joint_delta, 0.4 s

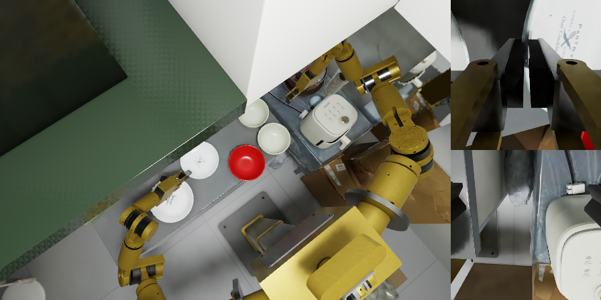R joints -47 42 86 -101 58 134 29, 437 -446 120, 3 3 -100, 3 -100 -3, 91. L joints 44 71 -56 -104 -54 94 -82, 438 157 91, 16 -57 -81, 22 -78 59, 4. Camera 213 122 1244, 18 -14 -97, -59 -81 0

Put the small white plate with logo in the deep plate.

L580350366416373545587496
